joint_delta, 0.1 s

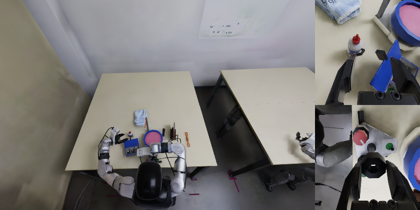R joints -115 -31 80 -10 85 76 24, 207 12 116, -2 13 -99, 99 11 0, 34. L joints -48 70 -24 33 -43 28 -66, 357 232 121, 50 -66 -56, -71 -68 16, 53. Camera -65 -41 1072, 62 1 -79, 0 -100 -2

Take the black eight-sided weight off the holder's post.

R443480515511510487555466 L500500500500500500500501
